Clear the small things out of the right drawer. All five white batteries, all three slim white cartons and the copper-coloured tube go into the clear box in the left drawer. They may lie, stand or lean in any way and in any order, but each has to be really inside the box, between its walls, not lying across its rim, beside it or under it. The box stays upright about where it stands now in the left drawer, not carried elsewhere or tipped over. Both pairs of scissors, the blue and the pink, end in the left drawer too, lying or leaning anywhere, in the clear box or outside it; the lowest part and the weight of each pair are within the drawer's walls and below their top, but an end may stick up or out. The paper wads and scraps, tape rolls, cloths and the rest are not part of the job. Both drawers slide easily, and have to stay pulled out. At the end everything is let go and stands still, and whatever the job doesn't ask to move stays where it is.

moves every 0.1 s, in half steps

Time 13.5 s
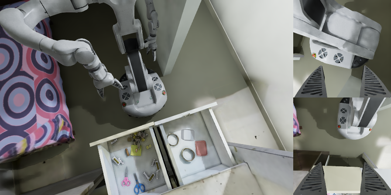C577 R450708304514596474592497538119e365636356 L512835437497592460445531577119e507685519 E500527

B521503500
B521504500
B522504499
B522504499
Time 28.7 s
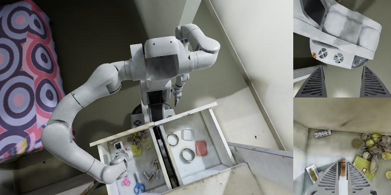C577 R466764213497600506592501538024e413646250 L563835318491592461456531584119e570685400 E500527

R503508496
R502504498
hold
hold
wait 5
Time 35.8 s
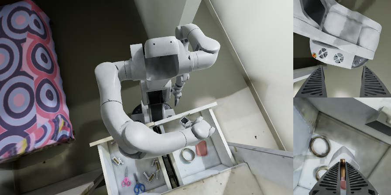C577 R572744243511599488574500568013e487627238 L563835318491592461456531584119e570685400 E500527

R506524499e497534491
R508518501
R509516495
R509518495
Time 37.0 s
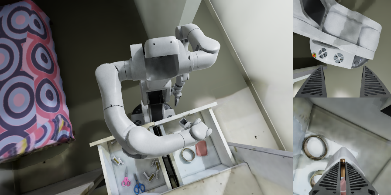C577 R574753242511599488574500568013e488638236 L563835318491592461456531584119e570685400 E500527

R503500496
R503500496
R502500498
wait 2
R502498498498500498514
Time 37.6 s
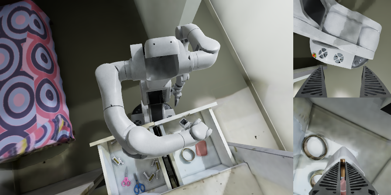C577 R574753241511599488574500567013e488637236 L563835318491592461456531584119e570685400 E500527

R502496500498500498508
R493450507500502500506
R488404512
R476398498500504498500
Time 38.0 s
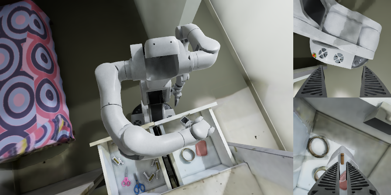C577 R572742243512599488575499566020e485631236 L563835318491592461456531584119e570685400 E500527

R461412480500508500500
R454430469500510500500
R454444467500510500500
R450454468502510500500
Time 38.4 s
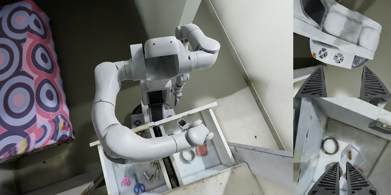C577 R563730237511599487579499561020e475623235 L563835318491592461456531584119e570685400 E500527

R451456466502508500500
R447462464500510500500e446460506
R443466463500510500500e448460508
R445468461502510500500
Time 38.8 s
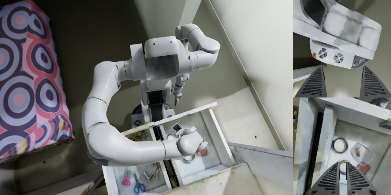C577 R553723230510599487583499556020e465617236 L563835318491592461456531584119e570685400 E500527

R445472461502510500500
R443478461502510500500
R441482463502510500500
R439488460502510500500
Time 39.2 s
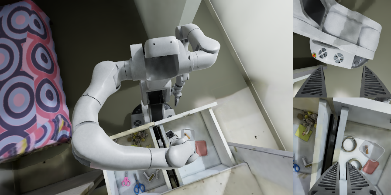C577 R542720221509599488587498549020e455615237 L563835318491592461456531584119e570685400 E500527

R441490461500510500500e452486511
R442492457500510500500e455488513
R444492457500508500500
R444496455500510500500
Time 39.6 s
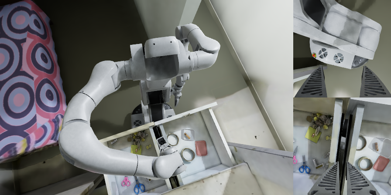C577 R530720213507599488590499543020e446615239 L563835318491592461456531584119e570685400 E500527

R444500457500510500500
R444502457500510500500
R444504457500510500500
R444506457500510498500
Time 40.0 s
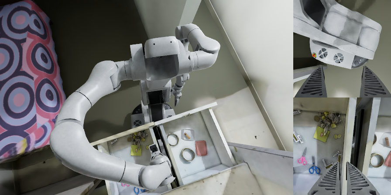C577 R520721205506599488593499537020e439616240 L563835318491592461456531584119e570685400 E500527

R444508457502510498500
R446512459502510500500
R446516459502510500500
R445518461502510500500
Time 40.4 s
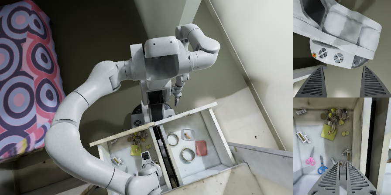C577 R507723195505599488596499529020e433620241 L563835318491592461456531584119e570685400 E500527

R445520461500510500500
R447522462500510500500
R447522462502510500500
R447524460502510500500
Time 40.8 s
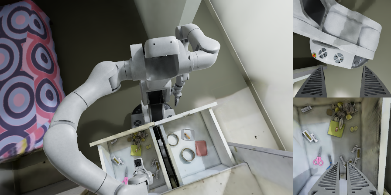C577 R496728187504599488597499522020e429624241 L563835318491592461456531584119e570685400 E500527

R447526462502510500500
R447528464502510500500
R447528462502510500500
R447528462502510500500
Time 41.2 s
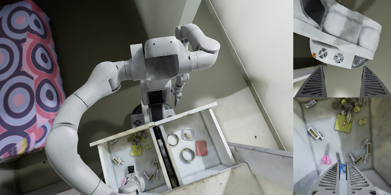C577 R486733178503599488599499515020e428629241 L563835318491592461456531584119e570685400 E500527

R447528464500510500500e492536499
R447528464500510500500e492538497
R447528464502510500500
R471518479
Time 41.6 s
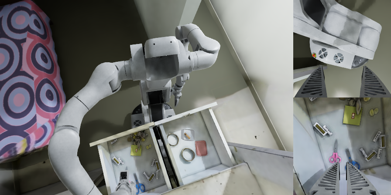C577 R475738170501599488600500508020e427635240 L563835318491592461456531584119e570685400 E500527

R478514483500504500500
R477512478500504498500
R473512478500504500500
R486508488
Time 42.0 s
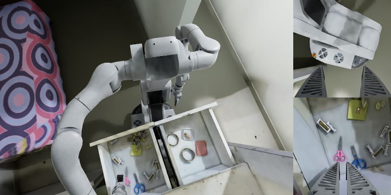C577 R470741166500599488600500505020e428638240 L563835318491592461456531584119e570685400 E500527

R495512493500502498500
R497516491
R495516493
R499512496
